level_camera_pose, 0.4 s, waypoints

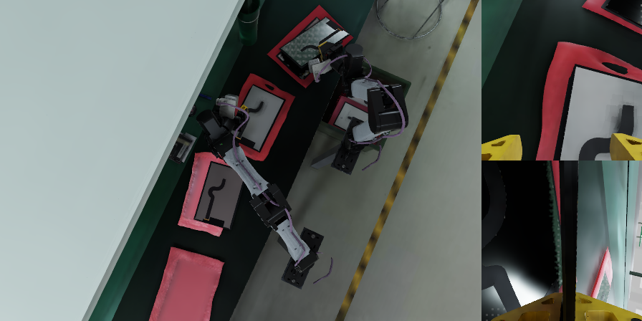R 297 1414 569, -50 47 72, -26 -88 40, 3. L -21 1388 339, 33 54 77, 94 -21 -26, 49. Camera 1486, 0 99 10, 100 0 0
R574853392450547572474412540003 L495847335533554577594479474049

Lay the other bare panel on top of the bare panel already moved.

R573857391449552569470415542030 L500858333541564565590480462050
